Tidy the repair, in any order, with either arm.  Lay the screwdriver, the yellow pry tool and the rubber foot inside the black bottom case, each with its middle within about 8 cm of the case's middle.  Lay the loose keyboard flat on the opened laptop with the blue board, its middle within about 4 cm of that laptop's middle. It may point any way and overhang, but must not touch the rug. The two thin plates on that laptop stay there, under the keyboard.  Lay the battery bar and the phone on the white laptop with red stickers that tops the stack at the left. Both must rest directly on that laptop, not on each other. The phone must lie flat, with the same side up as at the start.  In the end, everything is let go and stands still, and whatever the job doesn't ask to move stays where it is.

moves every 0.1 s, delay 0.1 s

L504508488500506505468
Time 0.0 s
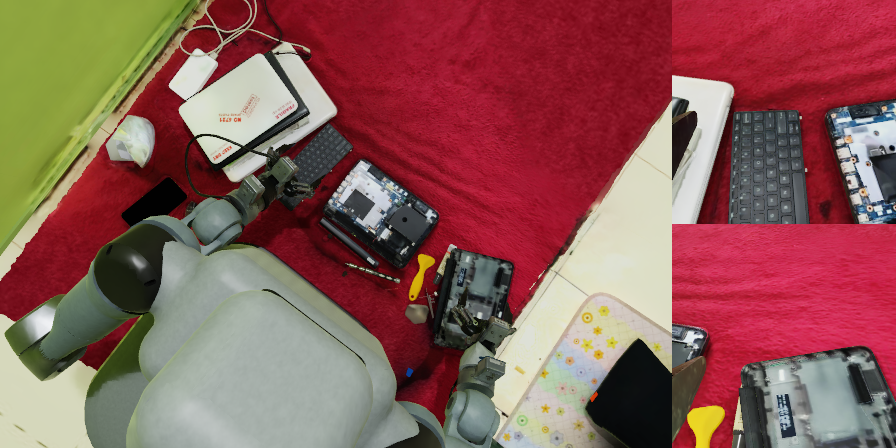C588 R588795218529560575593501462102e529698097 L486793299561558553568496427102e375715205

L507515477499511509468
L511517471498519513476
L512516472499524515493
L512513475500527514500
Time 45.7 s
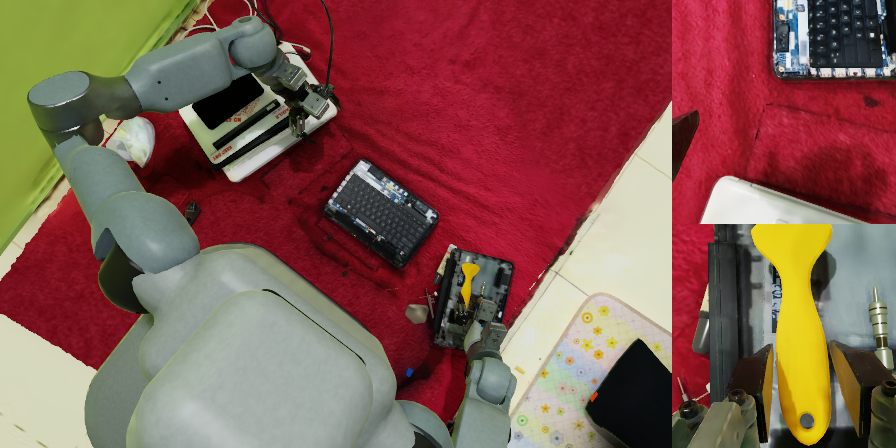C588 R587837212506586551597507478032e548715111 L496798316549579463440500420100e386707300

R501513504
R500508503
R501502504
R500499504
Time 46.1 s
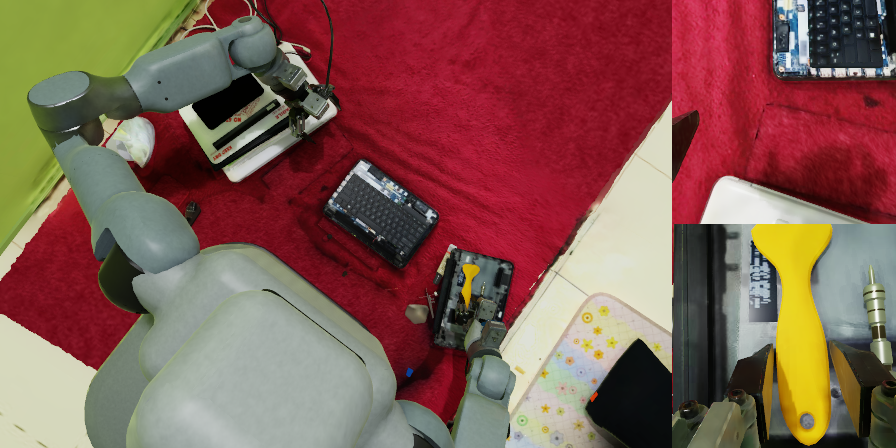C588 R587841212506586551597507478032e548717113 L496798316549579463440500420100e386707300

R500499503
R499499503
R499499503
R499498503
R499498503
R500499502
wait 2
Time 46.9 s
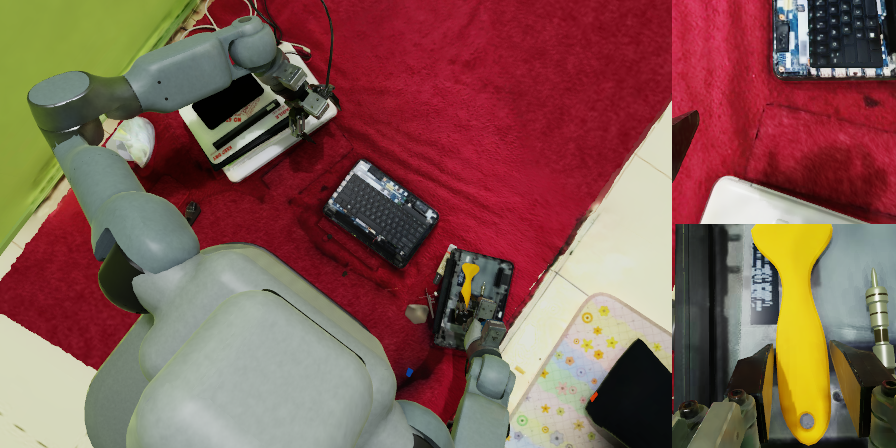C588 R587841212505585552597507478032e548718113 L496798316549579463440500420100e386707300

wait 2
R500499501501500500518
R500499501501500500518
R500489499500500500515
R500477499500500500505
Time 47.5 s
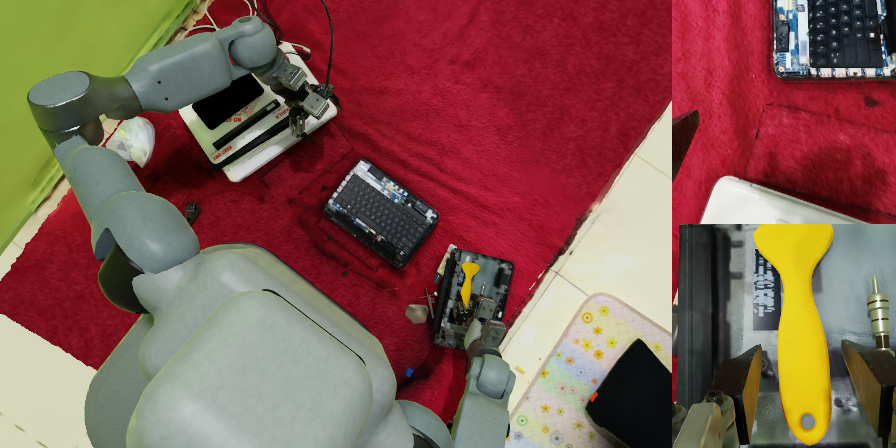C588 R587839213505585552597508478049e549716112 L496798316549579463440500420100e386707300

R486464505500496499500
R471458511499492499500
R451469518499484500500
R442482523500479500500
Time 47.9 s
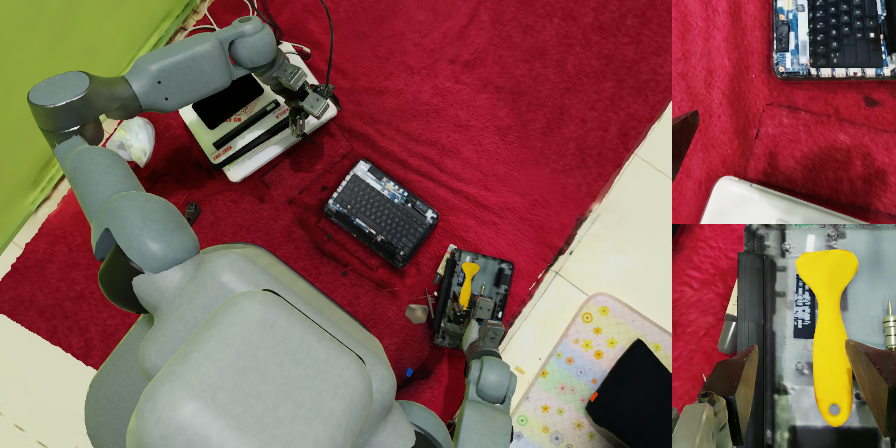C588 R578826216501586551599505489050e551710109 L496798316549579463440500420100e386707300

R435493523500478501500
R436495524501478501500
R436495524502478501500
R436496524503478501500
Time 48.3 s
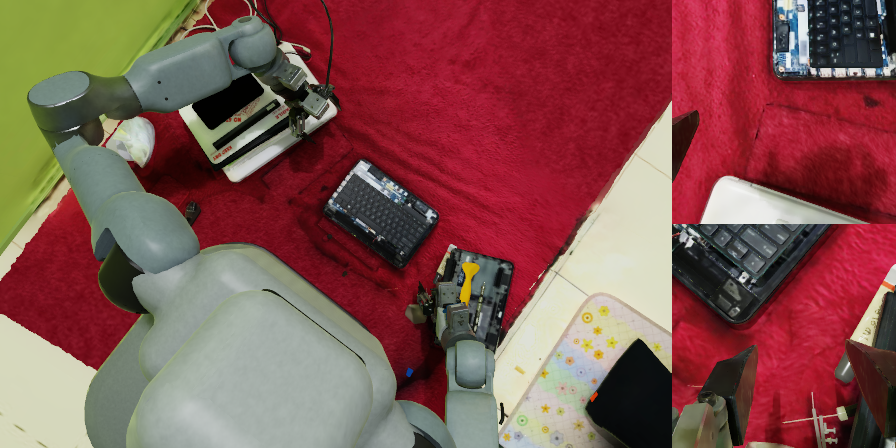C588 R556824223487586550598506517050e555710111 L496798316549579463440500420100e386707300

R436496524504478501500
R436496525505479501500
R437495525506479501500
R436495525507479501500
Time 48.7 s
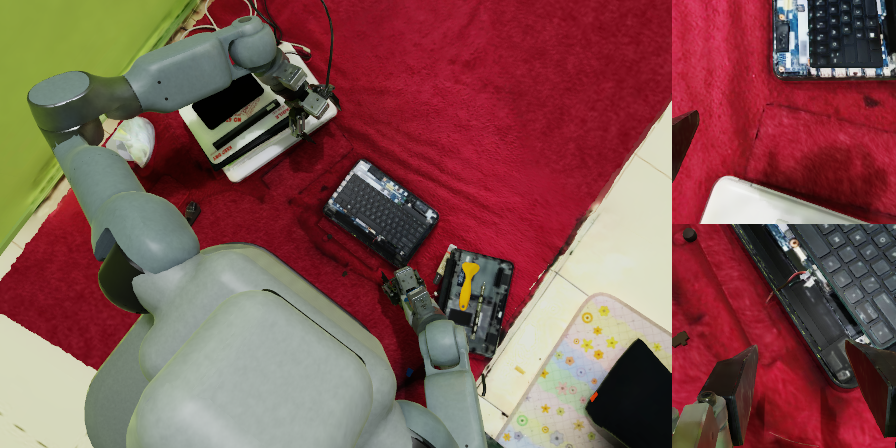C588 R528823233470583547587504549050e558718119 L496798316549579463440500420100e386707300

R439496524507481501500
R441497522506484502500
R457498515503490501500
R469499510501496501500
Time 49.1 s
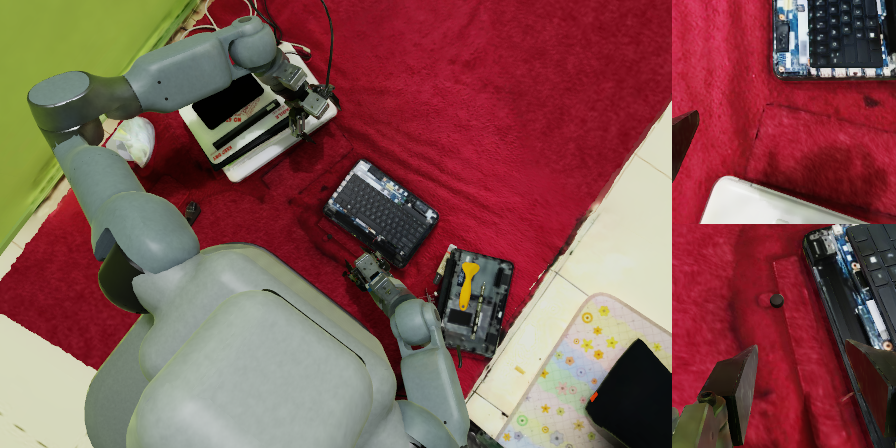C588 R506822241458579546574500567050e556726126 L496798316549579463440500420100e386707300

R485500505
R494499502
hold
hold
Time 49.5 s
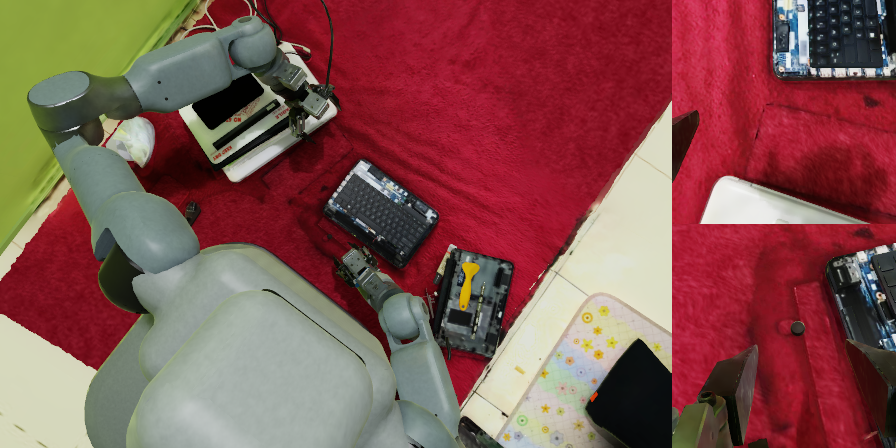C588 R502822243457578545573501568050e554729128 L496798316549579463440500420100e386707300

hold
R496512505500500500480
R492522510500500500480
R486536514500500500486
R485544516
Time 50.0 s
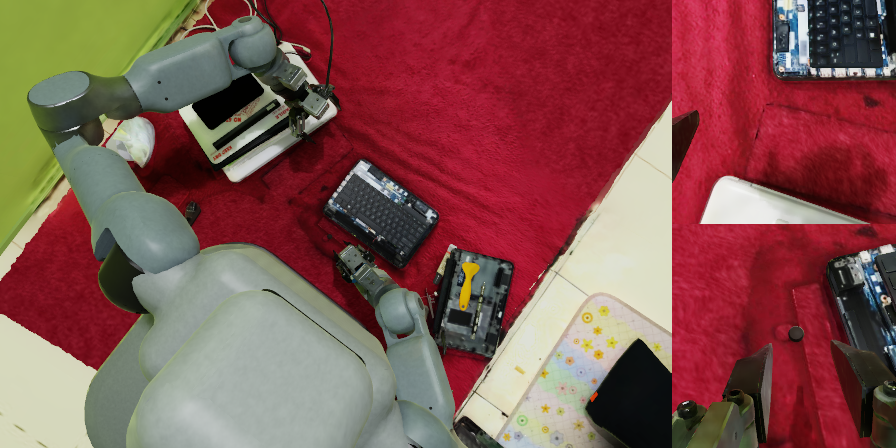C588 R499829247458578546573500568031e551733132 L496798316549579463440500420100e386707300

R487542511
R491535507
R495525504
R496517503
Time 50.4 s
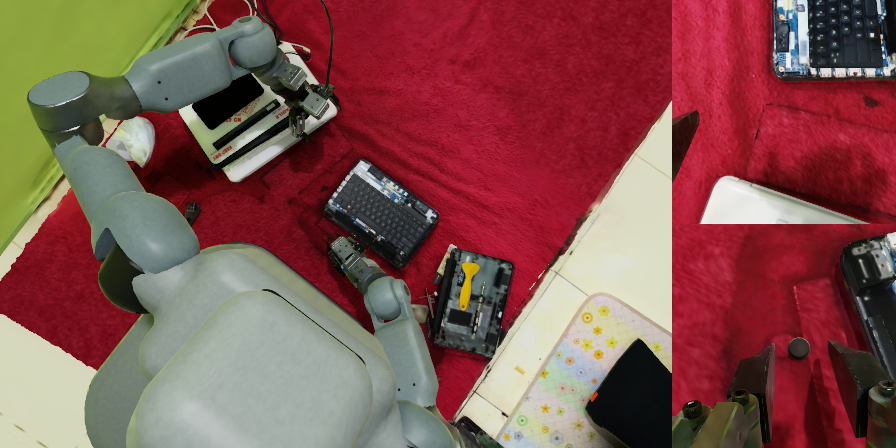C588 R494842251458578546573500568031e546739139 L496798316549579463440500420100e386707300

R498511501
R498507501
R499504500
hold
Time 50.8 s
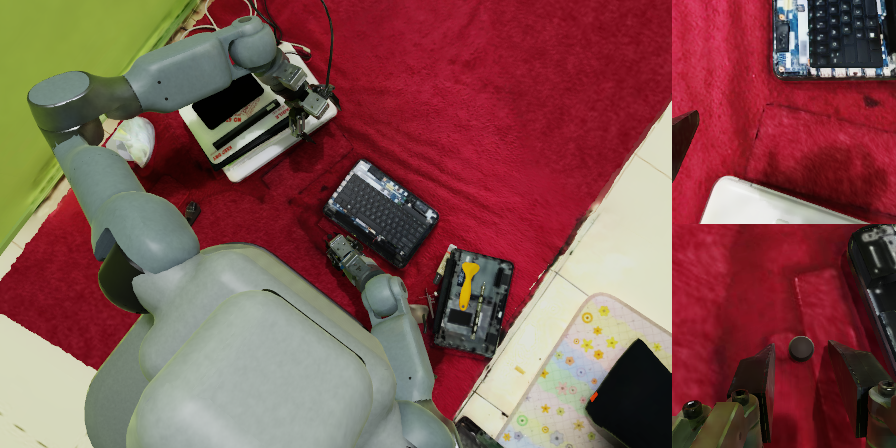C588 R494845251458578545573500568031e545741141 L496798316549579463440500420100e386707300

hold
hold
hold
R499500500500500500470
R499500500500500500470
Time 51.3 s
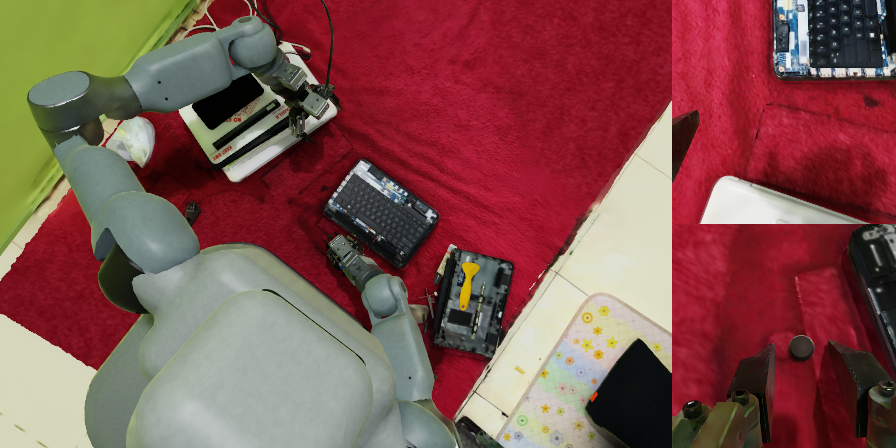C588 R494846251458578545573500568020e545741141 L496798316549579463440500420100e386707300

R500500500500500500480
R500500500500500500488
R500500500500500500488
R500500500500500500488
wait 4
R500489500
R500477500
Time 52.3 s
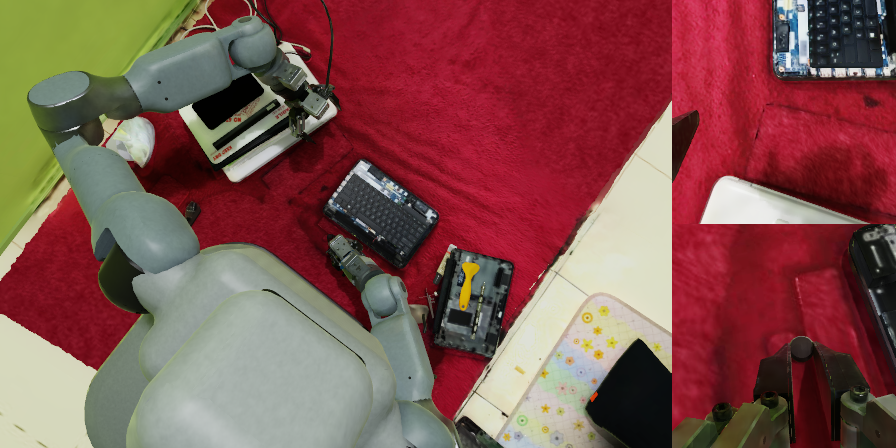C588 R494845251458579545573500568013e545740140 L496798316549579463440500420100e386707300

R505458497
R510445494500502500490
R529454483498510500490
R542468474497516500490
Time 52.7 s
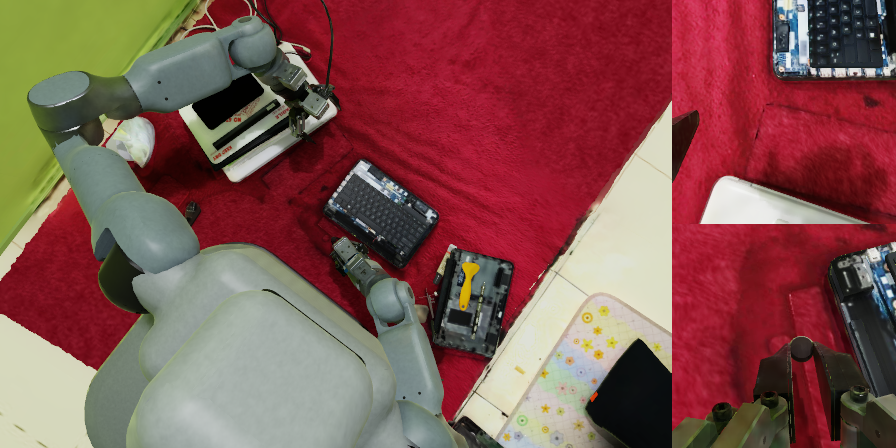C588 R500828248460579547577501563013e549733131 L496798316549579463440500420100e386707300

R554488464495519498490
R555495463496520499490
R556501461497521499490
R558502461497522499490e486468466
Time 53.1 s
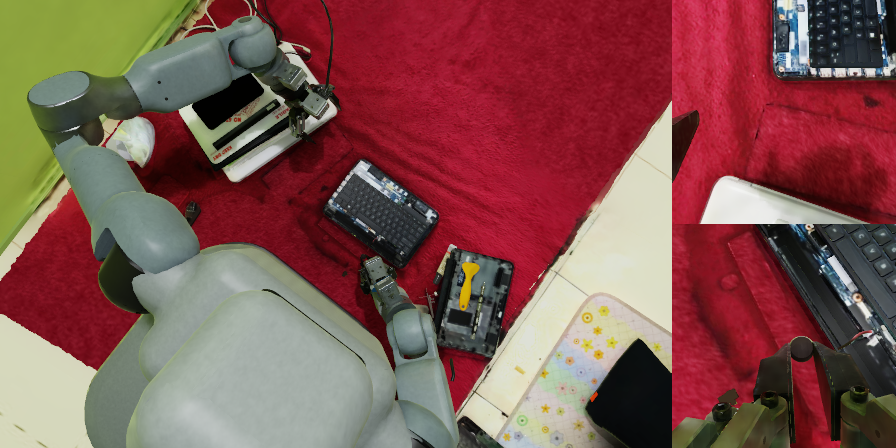C588 R522825234476582551592503539013e548721117 L496798316549579463440500420100e386707300

R556501460498522500490e485470470
R558501460499521500490
R559502459499521500490
R559504459500522500490
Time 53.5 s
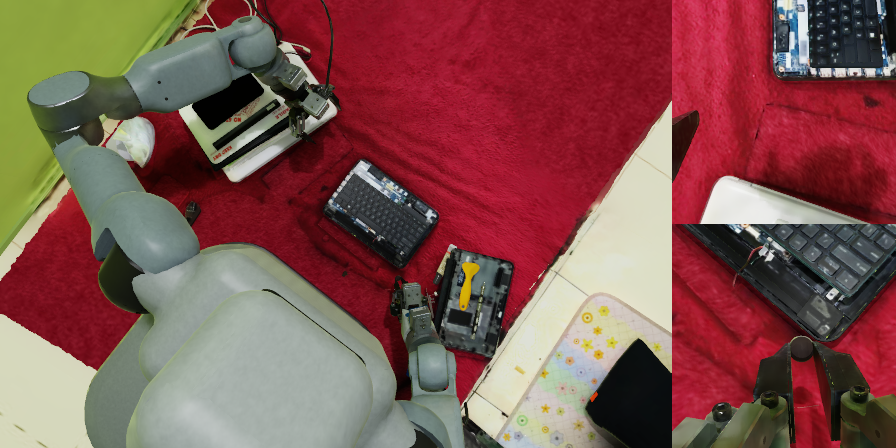C588 R545825220492583556600504509013e543710106 L496798316549579463440500420100e386707300

R559503458501522500490
R558504457501521500490
R559506458503521500490
R559508459504521500490
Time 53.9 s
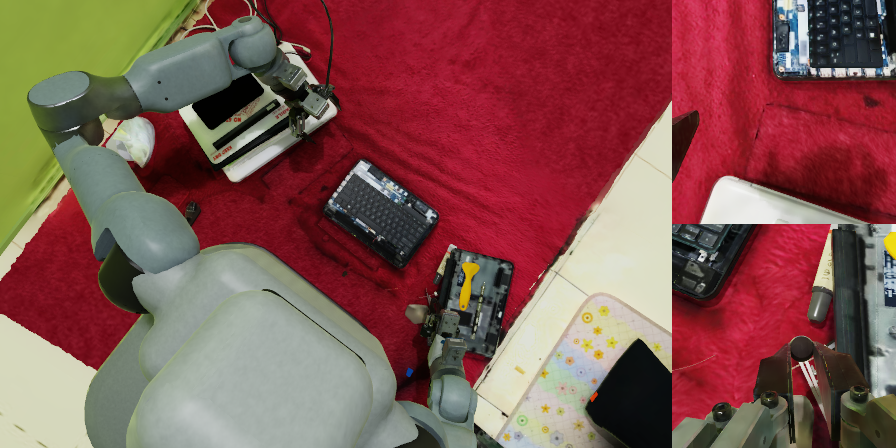C588 R565826208506581559598505482013e538704101 L496798316549579463440500420100e386707300

R546522465502514500490
R535533473501508500490
R519531486500504501490
R508525494
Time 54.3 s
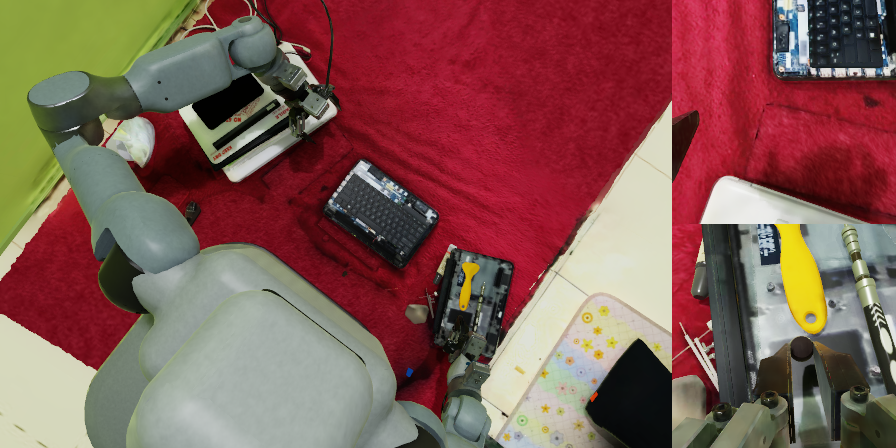C588 R583836195517579559593507465013e535707102 L496798316549579463440500420100e386707300

R501515500
R500510500
R500504500
hold
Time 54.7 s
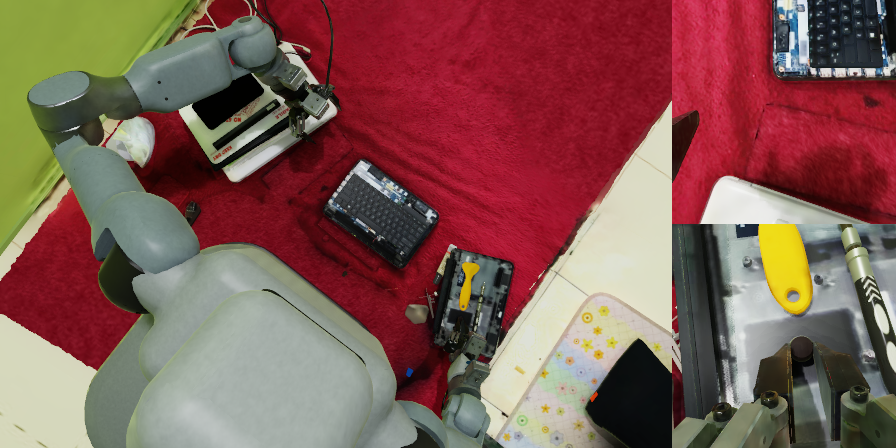C588 R583840195517579559593507465013e535711104 L496798316549579463440500420100e386707300

hold
hold
R500500501500500500518
R500499501500500500518
R500490501500500500515
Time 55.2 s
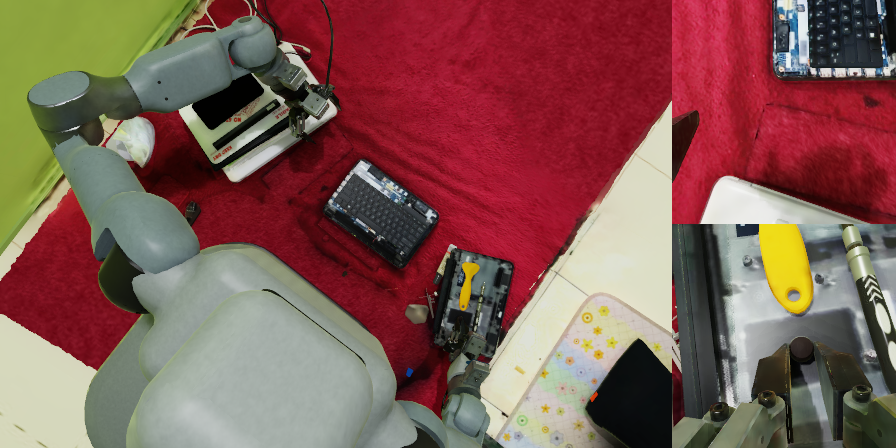C588 R583840195517579559593507465026e535710104 L496798316549579463440499420100e386707300

R500480500
R501466500
R500458500
R499462501
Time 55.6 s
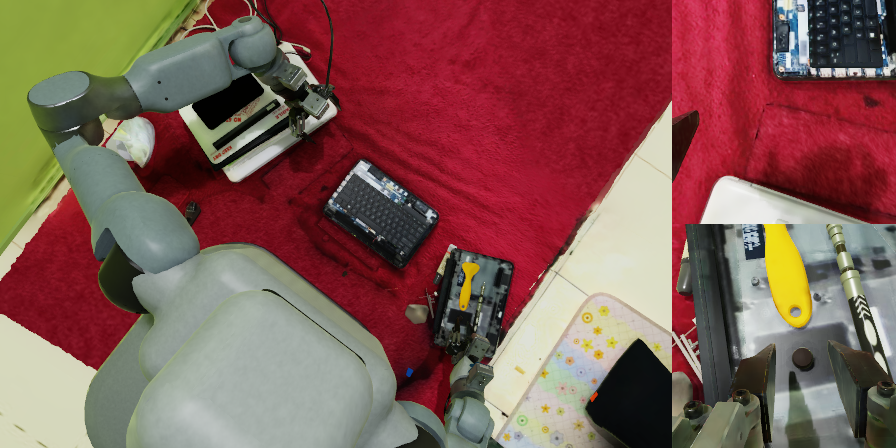C588 R583831195517579559593507464030e535705101 L496798316549579463440499420100e386707300

R499470501
R499484500
R500494500
hold
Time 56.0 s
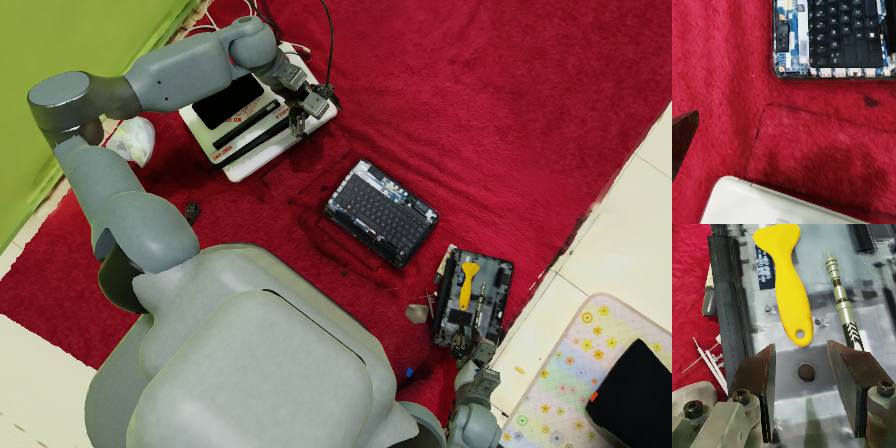C588 R583822196517579560593507465030e535698098 L496798316549579463440499420100e386707300

hold
hold
hold
hold
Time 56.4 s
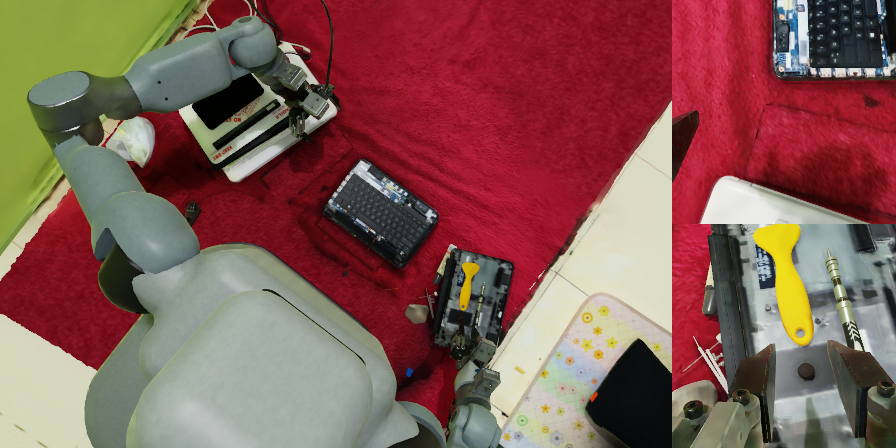C588 R583822195517579559593507465030e535698098 L496798316549579463440499420100e386707300

hold
hold
hold
hold
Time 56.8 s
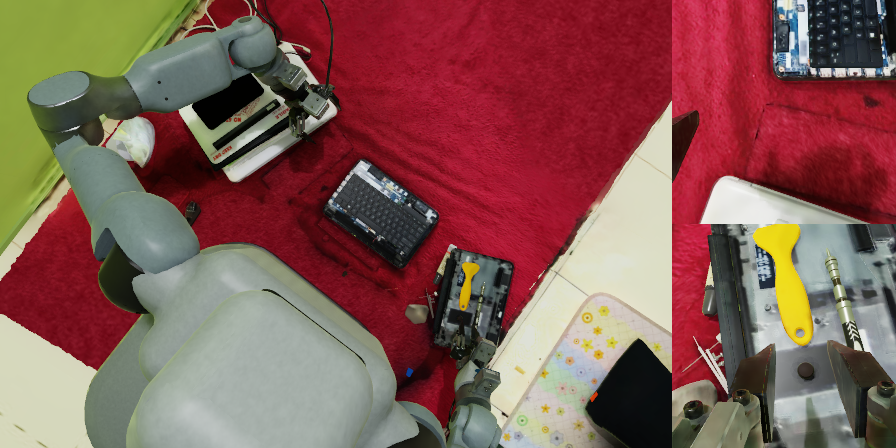C588 R583822195517579559593507465030e535698098 L496798316549579463440499420100e386707300

hold
hold
hold
hold
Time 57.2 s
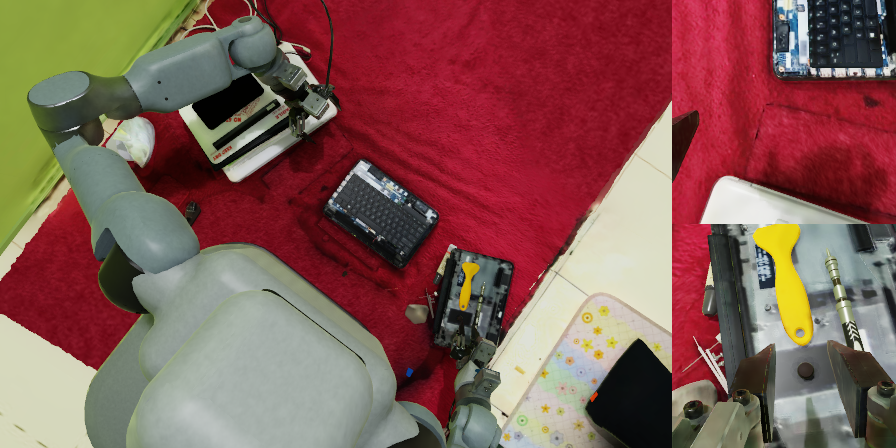C588 R583822195517579559593507465030e535698098 L496798316549579463440499420100e386707300

done
